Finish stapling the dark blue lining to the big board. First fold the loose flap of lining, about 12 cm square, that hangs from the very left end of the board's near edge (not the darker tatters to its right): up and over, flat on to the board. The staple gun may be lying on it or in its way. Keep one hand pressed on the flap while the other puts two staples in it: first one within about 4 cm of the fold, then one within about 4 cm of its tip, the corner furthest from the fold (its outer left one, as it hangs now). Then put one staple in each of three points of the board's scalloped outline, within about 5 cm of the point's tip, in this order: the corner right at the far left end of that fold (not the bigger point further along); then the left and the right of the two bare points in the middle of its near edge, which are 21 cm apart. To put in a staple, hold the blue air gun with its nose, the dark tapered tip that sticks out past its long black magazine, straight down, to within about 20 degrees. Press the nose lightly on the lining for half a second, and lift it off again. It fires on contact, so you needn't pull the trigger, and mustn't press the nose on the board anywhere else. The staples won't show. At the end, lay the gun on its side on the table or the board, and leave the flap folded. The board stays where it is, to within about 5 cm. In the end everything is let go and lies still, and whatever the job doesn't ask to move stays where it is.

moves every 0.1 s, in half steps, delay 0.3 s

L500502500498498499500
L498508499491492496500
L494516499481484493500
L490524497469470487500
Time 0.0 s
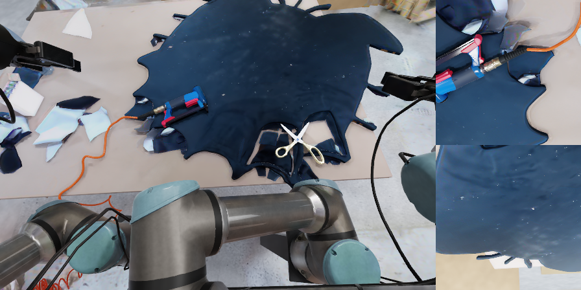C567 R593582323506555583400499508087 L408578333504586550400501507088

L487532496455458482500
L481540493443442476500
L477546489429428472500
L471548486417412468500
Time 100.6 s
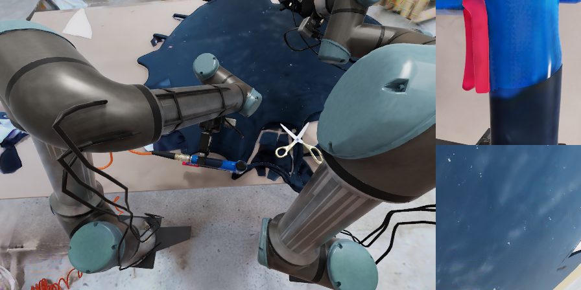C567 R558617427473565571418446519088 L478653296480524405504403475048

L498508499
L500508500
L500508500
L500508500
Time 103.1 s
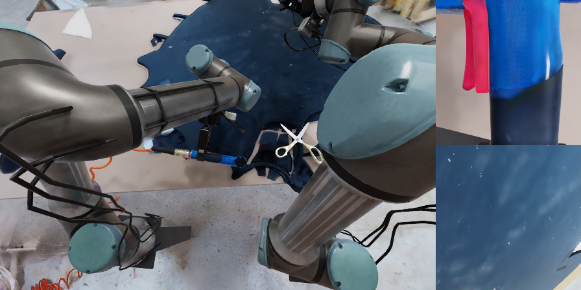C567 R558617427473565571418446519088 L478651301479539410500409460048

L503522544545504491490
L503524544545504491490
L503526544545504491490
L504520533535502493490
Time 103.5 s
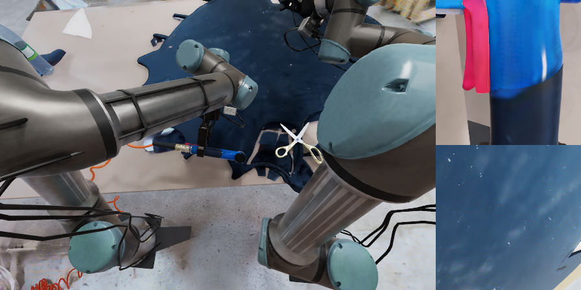C567 R558617427473565571418446519088 L478652306480556419496417444048

L504520533533502492490
L504522533533502492490
L504524538536504491490
L505520531530502493490
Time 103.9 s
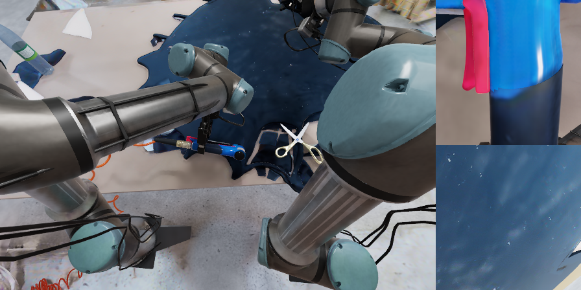C567 R558617427473565571418446519088 L478655311481569431492428431048

L504522533532504494490
L506524534535502493490
L504528538538504492490
L504524533532502494490
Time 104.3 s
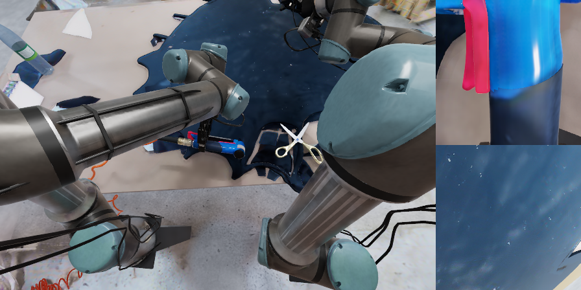C567 R558617427473565571418446519088 L478658315483579441489439422048

L504524533533504492490
L504526533533504492490
L505528536536504491490
L504524533532502494490
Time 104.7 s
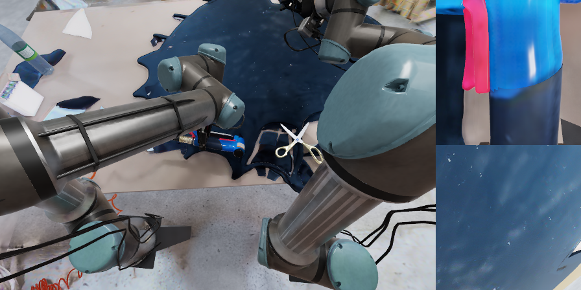C567 R558617427473565571418446519088 L478661319484586452487450414048

L504526533530502493490
L504528533530502493490
L504532533530502493490
L506536534532502494490
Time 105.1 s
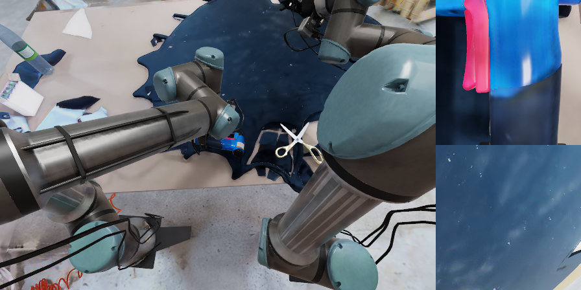C567 R558617427473565571418446519088 L479665323486592465484463409048

L505528527526502493490
L505530527526502493490
L505530527526502493490
L504534529528504494490
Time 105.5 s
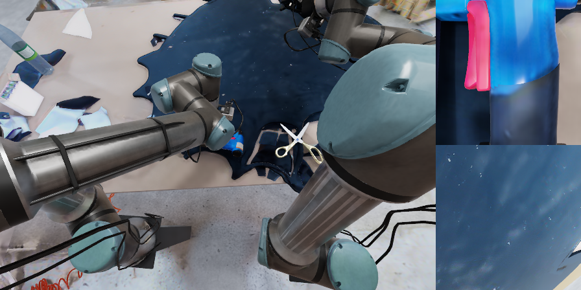C567 R558617427473565571418446519088 L479669326488596476483474405048

L505536531529504494490
L505530527527502495490
L505526531532502494490
L505522536536502491490
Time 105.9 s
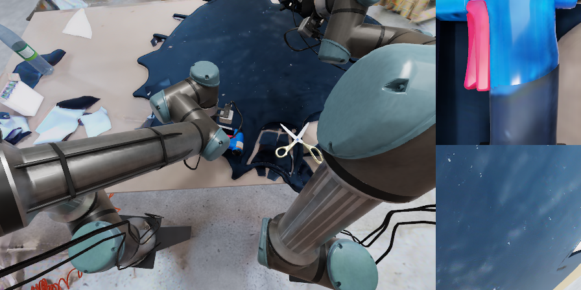C567 R558617427473565571418446519088 L479673329491599487481485403048

L505518540538504490490
L504520533530504493490
L504522524522502495490
L505518513513502497490
